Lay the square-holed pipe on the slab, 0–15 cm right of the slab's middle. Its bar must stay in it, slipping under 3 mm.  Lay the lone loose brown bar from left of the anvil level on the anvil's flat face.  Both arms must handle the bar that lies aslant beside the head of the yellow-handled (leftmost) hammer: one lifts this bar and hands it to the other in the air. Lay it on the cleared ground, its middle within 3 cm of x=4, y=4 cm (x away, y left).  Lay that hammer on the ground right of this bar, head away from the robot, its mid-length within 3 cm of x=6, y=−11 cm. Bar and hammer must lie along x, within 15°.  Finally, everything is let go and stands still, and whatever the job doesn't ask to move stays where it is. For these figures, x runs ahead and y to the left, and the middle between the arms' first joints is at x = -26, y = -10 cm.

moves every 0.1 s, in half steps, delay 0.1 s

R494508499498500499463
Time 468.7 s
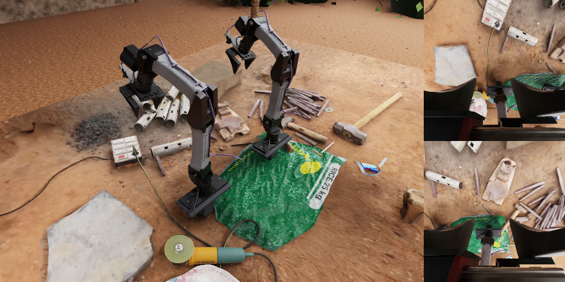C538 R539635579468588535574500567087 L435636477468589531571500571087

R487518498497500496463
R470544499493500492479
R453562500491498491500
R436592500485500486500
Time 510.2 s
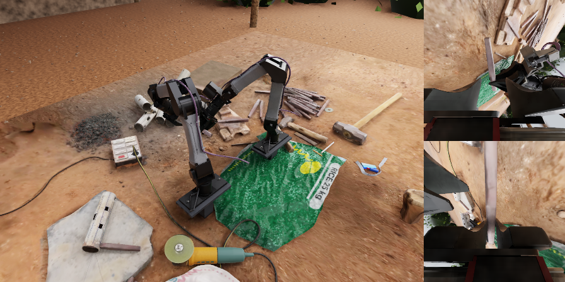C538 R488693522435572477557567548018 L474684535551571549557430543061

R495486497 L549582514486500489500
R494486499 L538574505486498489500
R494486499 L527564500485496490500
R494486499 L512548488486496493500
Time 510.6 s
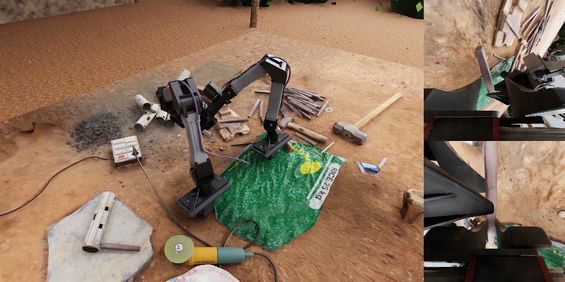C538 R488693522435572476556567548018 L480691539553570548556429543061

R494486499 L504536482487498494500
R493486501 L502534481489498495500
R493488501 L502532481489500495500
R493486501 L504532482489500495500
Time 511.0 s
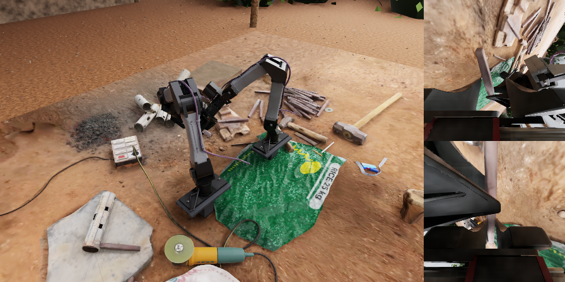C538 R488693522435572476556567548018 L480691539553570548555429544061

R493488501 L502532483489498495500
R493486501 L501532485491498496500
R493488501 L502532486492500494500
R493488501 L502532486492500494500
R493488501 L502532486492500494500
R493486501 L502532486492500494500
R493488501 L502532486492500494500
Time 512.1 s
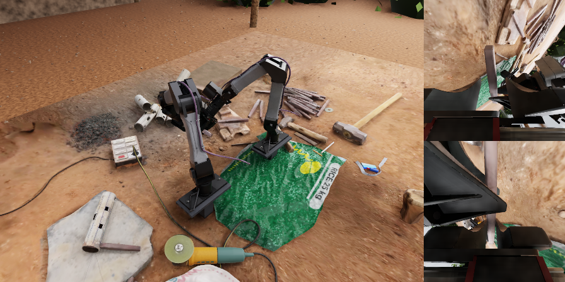C538 R488693522435572476556567548018 L481695537554571544554430547061

R495488502
R495488502
R495488502
R495488502
R494488504
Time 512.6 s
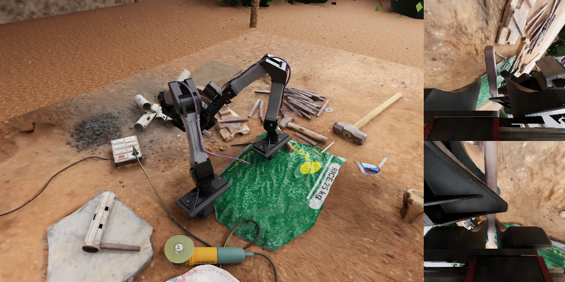C538 R488693521435572475556567548018 L481695537554571545553430547061

R494488504
R494490504
R496494503
R496494503
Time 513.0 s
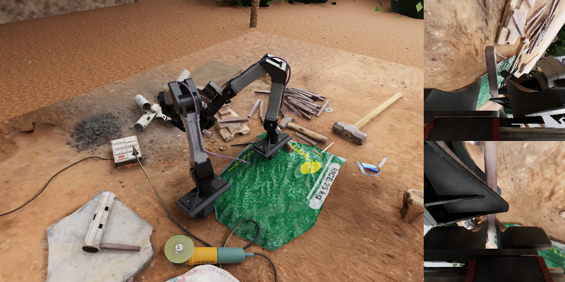C538 R488692522435572475556568548018 L481695537555571545553429547061

R496494503
R496494503
R496494503 L500500500499500502460
R496494503 L500500500499500502460
R496494503 L500500500499500502460
R497494501 L500500500499500502478
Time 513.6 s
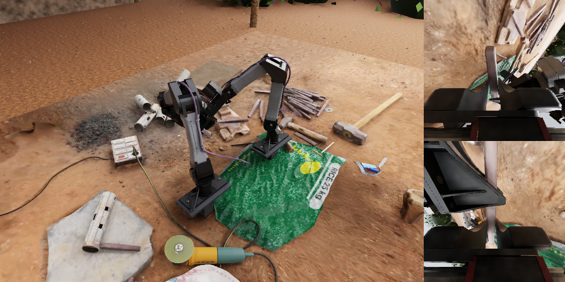C538 R488692521435571475556568548018 L482695537556570545552428546018

R496496503 L496504498498500504483
R496496503 L496504498498500504483
R496496503 L496504500498500504483
R496496503 L496504500
R496496503 L496504500
R498496504502502501530 L496504500
R498496504502502501530 L496504498
R499498502502502501524 L498502499
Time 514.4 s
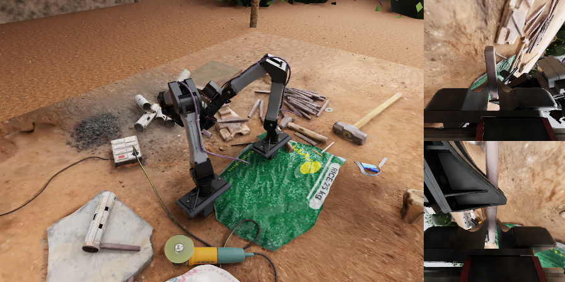C538 R486689522432569475553569549047 L480697536553572544555431547018

R511522501501502494500 L507488503
R512524499499502493500 L509486504503500495490
R512524499499502493500 L509486504503500495490
R512524499499502493500 L509486504503500495490
R517518502499502493500 L510486503503500495490
R524510505499502493500 L510486503503500495490
R544490510499500493500 L509486504503500495490
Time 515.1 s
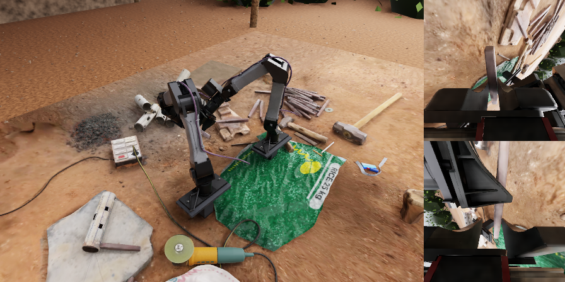C538 R486688522432569476553569549048 L480697536552573544555432548018

R561472516499500493500 L509486504503500495490
R577464535503502495500 L506488501500500496490
R587470551506502492500 L505488498498500495490
R597490575516508485500 L493498488493496501490
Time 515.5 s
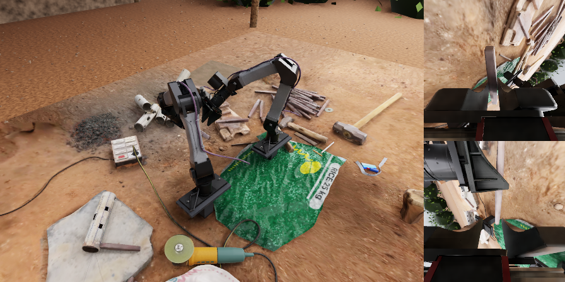C538 R497678527432570477555569546048 L479698535551575542557434549018

R601508595522514482500 L480506482488494507490
R603522609528516478500 L462518468479490516490
R605530615530518474500 L447528459471488524490
R607534618532518471500 L436538454467486531490
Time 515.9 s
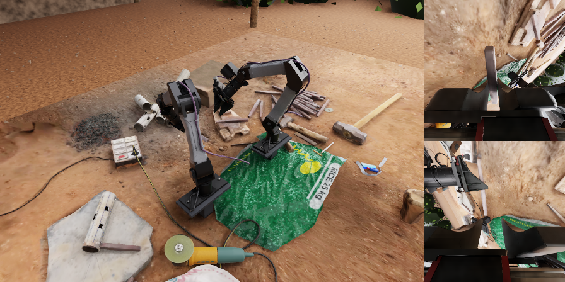C538 R512674543434575493565561545048 L475703529543584533560446559018

R611534620532518471500 L428542452465484536490
R615534617531516468500 L422544449464484538490
R618534614529516467500 L422546445461484539490
R625538604527516466500 L428550447459482540490
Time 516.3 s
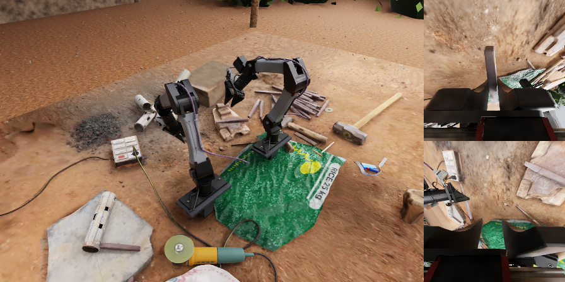C538 R528674563441579515576548543048 L464711520524596517565472571018

R634544595524518463500 L434554453459482540490
R644552578521520461507 L445560462469484532490
R650554567518520462507 L452564470479486525490
R656558550517520464505 L467570482490488517490
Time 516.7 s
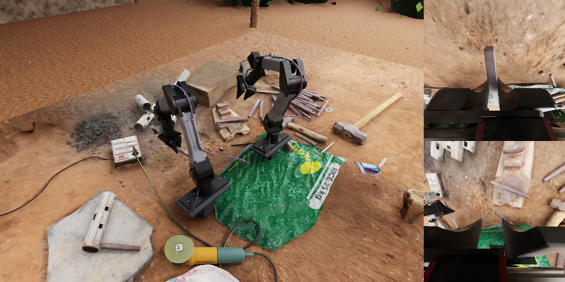C538 R548674580454581537587532537054 L455723513507600500564495577018

R660564532516520466500 L479576483491490509490
R662576509512520466500 L492560485494492504490
R660584495507520468500 L496542489496494500490
R655592488504518469500 L495516496499494502490
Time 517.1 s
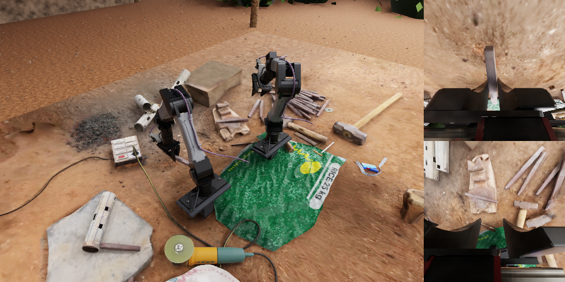C538 R573676589472576558595515526054 L454734511505600497563500578018

R647596484503518470500 L495502502501494503490
R611618482497512479500 L496496500501494503490
R576636481491506487500 L496496498499494502490
R533652478479498497500 L496496498499494502490
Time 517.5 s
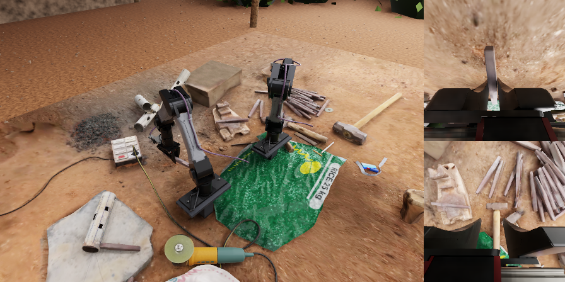C538 R595684594491569572599497515054 L454735511505600497563499578018

R506658469474498503500 L496496500501494503490
R492634465473498505500 L495496502501494503490
R487612458474498508500 L496496500499494502490
R487586458475498506500 L497496501
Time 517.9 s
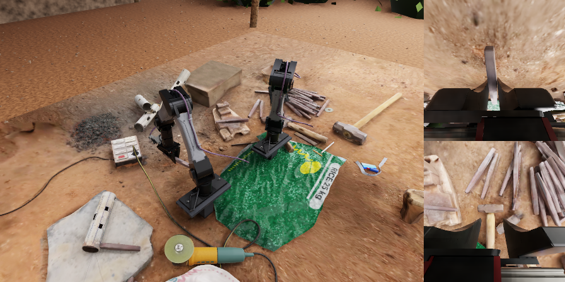C538 R598697596491570571599497516054 L454735511504600497563499578018

R486574455477500507500 L495496502501494503490
R487568454478500505500 L495496502501494503490
R487568454478500505500 L496494503501494503490
R487566454478500505500 L496494500
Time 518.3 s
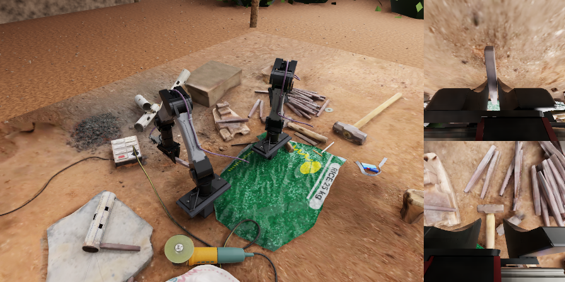C538 R598698596491570571599497516054 L454735511504600497563500578018

R487566454478500505500 L496494500501494503490
R487566454478500505500 L497494501501494503490
R487566454478500505500 L497494501
R486566455478500505500 L495494502501494503490
R486564455478500505500 L496494503501494503490
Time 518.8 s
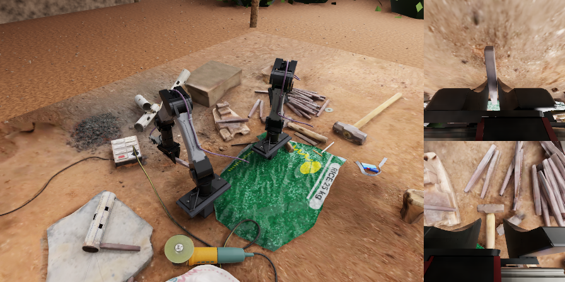C538 R597699595490571570599498516054 L454735511504600497563500578018

R491554463480500504500 L496494503
R493544468485500504500 L496494503501494503490
R493544468485500504500 L496494503501494503490
R491542469485500504500 L496494503501494503490
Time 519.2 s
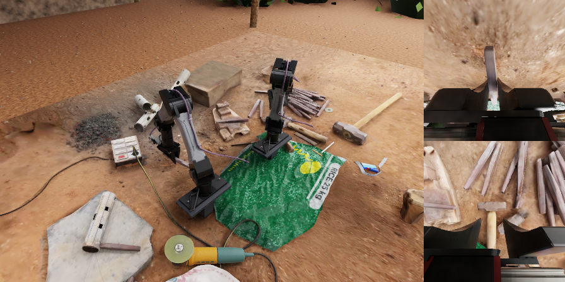C538 R597700595490572568599498517054 L454735511504600497563500578018

R491542467485500504500 L496494503
R491542467485500504500 L496494503
R491542469485500504500 L496494503
R491542469485500504500 L496494503
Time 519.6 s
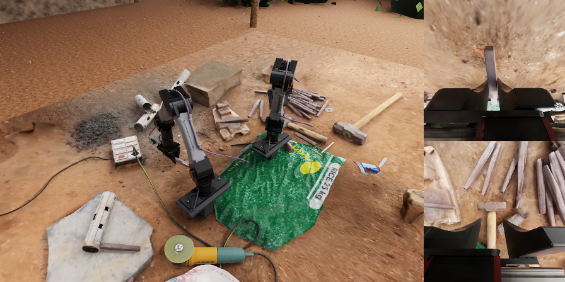C538 R597700595490572568599498517054 L454735511504600496561500579018

R493542468485500504500 L496494503
R491542467485500504500 L496494503
R491542469485500504500 L498494504
R491542467485500504500 L498494504
R491542469485500504500 L498494504
R491542469485500504500 L498494504
R491542467485500504500 L498494504
R492552470485500504500 L498502504
R492562472485500504500 L499512502
R490588471483500503500 L502526501
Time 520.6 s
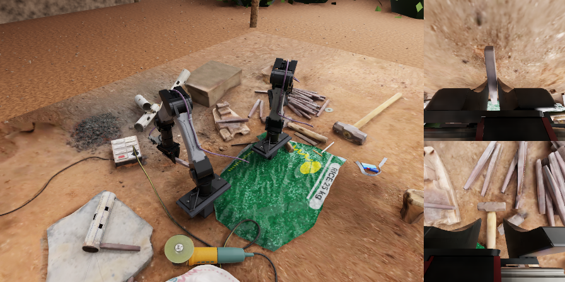C538 R597701595490572569599498517054 L453736511503600498561500579018

R488610470482500505500 L505540494
R485624466480502506500 L507544490
R482626463480502506500 L510546485494500495490
R481606466480502506500 L513538482492500494490
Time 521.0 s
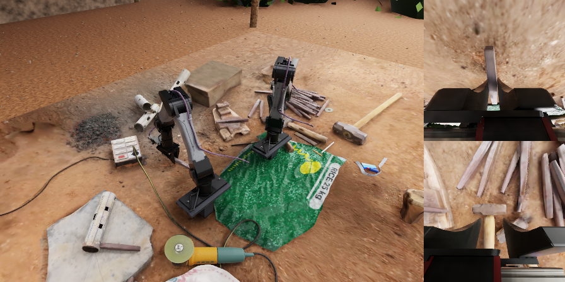C538 R598713598490571570599497517054 L452739513501600500561499579018

R479590470480502506500 L510526485492500494490
R482570478480502504500 L508516488494500495531
R484560479483504503500 L507512490495500496531
R488546479484504501500 L506506492495500496524
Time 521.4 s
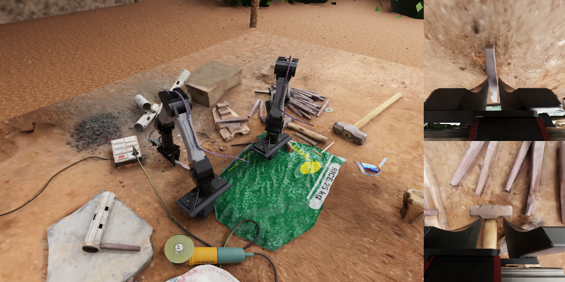C538 R596722598489573568598499518054 L453740512502600500561499579047

R493536479486504502500 L506500492
R491536478486502502500 L504490495
R491536478486502502500 L503482499
R491536478486502502500 L500454504
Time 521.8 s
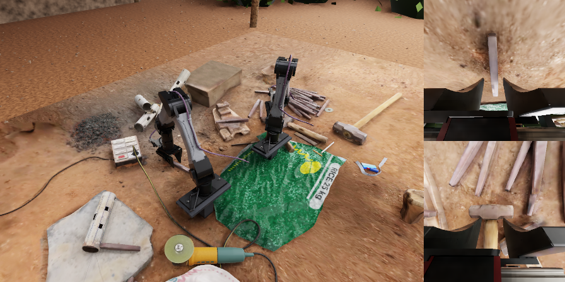C538 R596722598489573568599499517054 L454739510504600496561501579047

R491536478486502502500 L496428509
R491536478486502502500 L488404507505502503500
R491536478486502502500 L480392506509502504500
R491536478486502502500 L465388485509502504500
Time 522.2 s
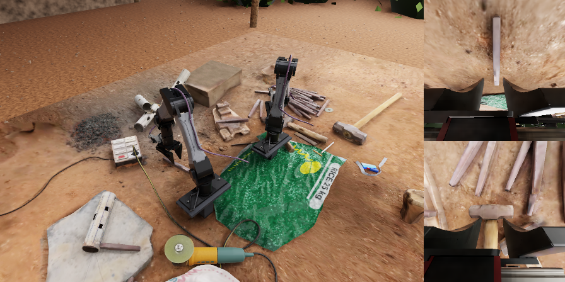C538 R596722598489573568599499517054 L455726507505600494560502580047

R491536478486502502500 L454388467509502504500
R491536478486502502500 L445394445507504503500
R491536478486502502500 L439402433507508503500
R491536478486502502500 L444418440505510503500
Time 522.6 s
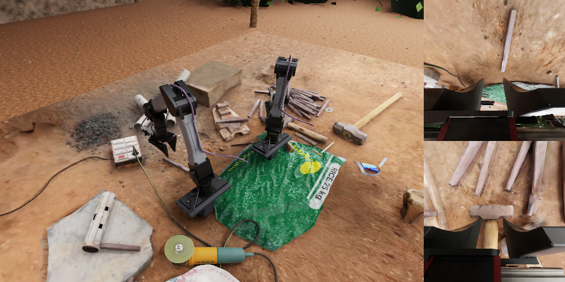C538 R596722598489573568599499517054 L448707497505600496556501583047

R491536478486502502500 L451430450505512503500
R491536478486502502500 L463452471505514504500
R491536478486502502500 L470466483505512504500
R491536478486502502500 L481480498503512504500
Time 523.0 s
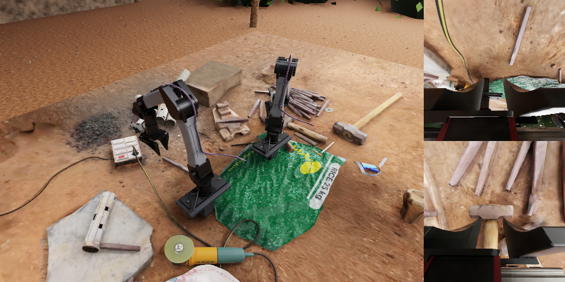C538 R596722598489573568599499517054 L442699489505600497558500582047

R491536478486502502500 L486486502503510504500
R491536478486502502500 L488490507503508504500
R491536478486502502500 L488490507503506504500
R491536478486502502500 L488492507503506504500
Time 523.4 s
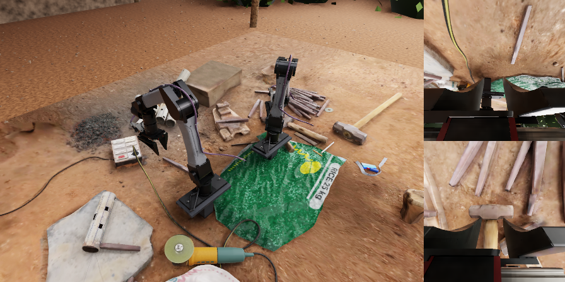C538 R596722598489573568599499517054 L442698488505600497559500581047

R491536478486502502500 L488490507503506504500
R491536478486502502500 L488490507503506504500
R491536478486502502500 L488490507503504504500
R491536478486502502500 L488492507503504504500
R491536478486502502500 L488492507503504504500
R491536478486502502500 L488490507503504504500
R491536478486502502500 L489492508503504504500
R491536478486502502500 L489492508503504504500
R491536478486502502500 L489492508503504504500
R491536478486502502500 L489492508503504504500
R491536478486502502500 L489490508503504504500
R491536478486502502500 L490492506
R491536478486502502500 L494494504
R491536478486502502500 L495496502
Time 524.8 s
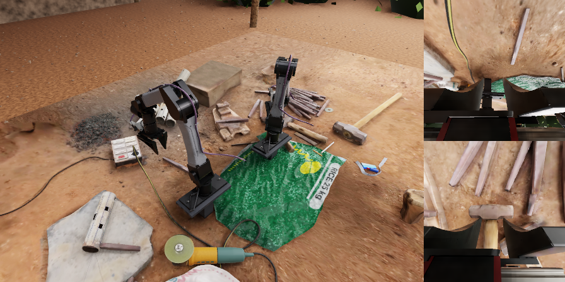C538 R596722598489573568599499517054 L441697489504600498560500580047

R491536478486502502500 L495496502
R491536478486502502500 L495496502
R491536478486502502500 L495496502
R491536478486502502500 L495496502
R491536478486502502500 L497498501
R491536478486502502500
R491536478486502502500
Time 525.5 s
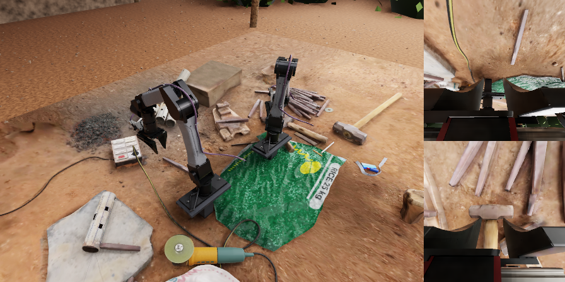C538 R596722598489573568599499517054 L441697489503600498560499580047

R491536478486502502500
R492534474486502502500
R493534468486502502500
R493534463486502502500
R493534459486502502500
R493534459486502502500
R493534459486502502500
R491534458486502502500
R490534460486500502500
R490534460486500502500
R490534460486502502500
R490534460486502502500
R490534460486502502500
R491534458486502502500
R492534461486502502500
R495528469488502501500
R497524474488500501500
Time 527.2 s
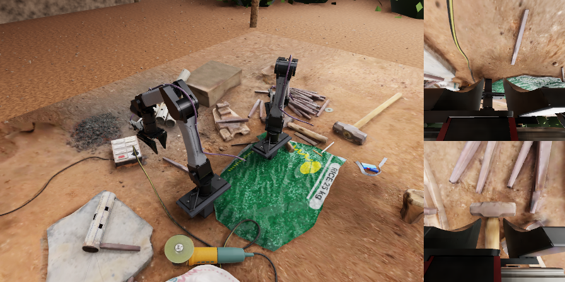C538 R596723597489574567599500517054 L440697489503600498561500580047

R495524473488500501500
R497524474489500499500
R497524474488502501500
R497524474488502501500
R497524474488502501500
R497524474488502501500
R497524474488502501500
R496522476491502500500
R498516481494500499500
R500508491
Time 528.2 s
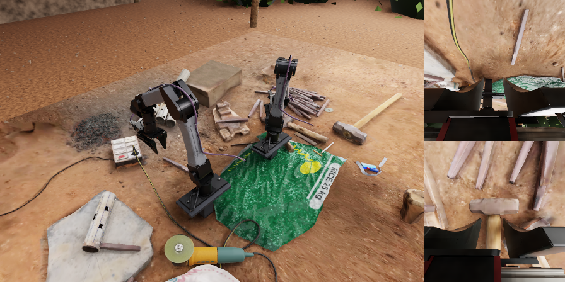C538 R595725594489576564599501517054 L440697489503600498561500580047

R502504496
R502502496
R502502496
R504502511498500499486
R506502525498500499486
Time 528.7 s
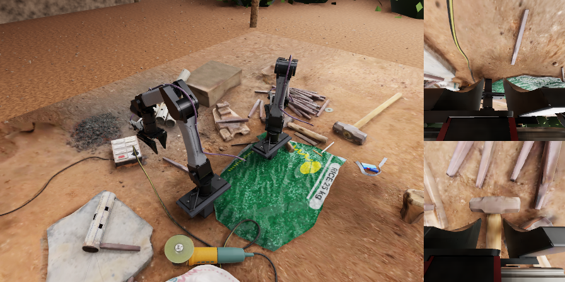C538 R595725594488576564599501517049 L440697489503600498561500580047

R506500534500500500492
R501496540
R499492535504500500460
R498490528504500500460
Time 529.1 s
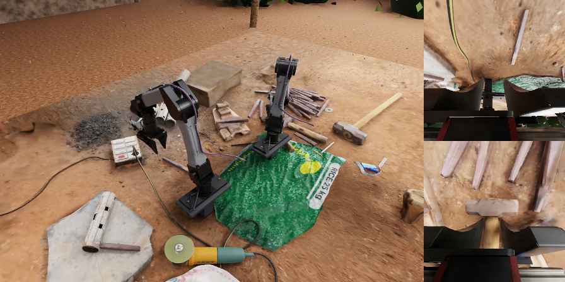C538 R596727596489578562599501517035 L440697489503600498561500580047

R500490522504502500465
R500490522504502500465
R500490522504502500465
R500482527507502499490
R502474532507502499490
R503458539512502497490
R506442547519500498490
